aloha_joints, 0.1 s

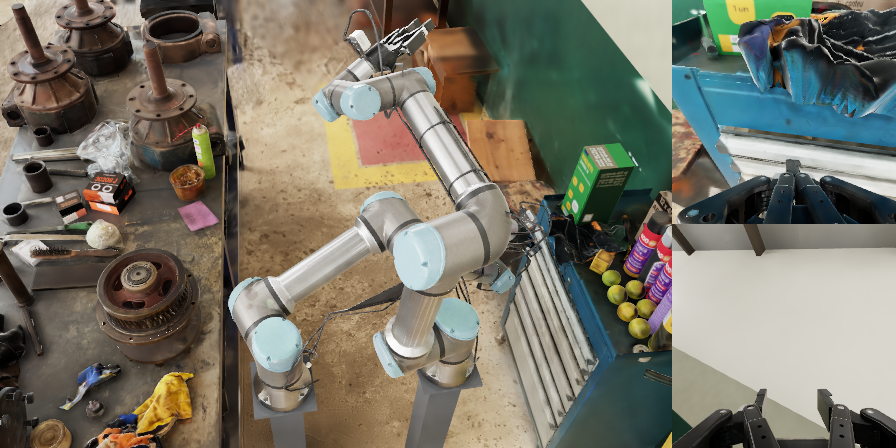R joints 105 -97 84 -50 155 -88, 485 -206 1403, 42 -83 37, -87 -25 43, 56. L joints 20 -19 60 -178 -101 -169, 399 -654 612, 5 -74 -67, -100 -7 0, 0. Camera -790 202 2138, 67 -10 -73, -15 -99 0
[0.342, -0.330, 1.046, -3.101, -1.769, -2.956, 0.00, 1.831, -1.694, 1.466, -0.867, 2.704, -1.533, 0.64]

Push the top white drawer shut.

[0.341, -0.324, 1.033, -3.094, -1.768, -2.957, 0.00, 1.831, -1.694, 1.466, -0.867, 2.704, -1.533, 0.64]
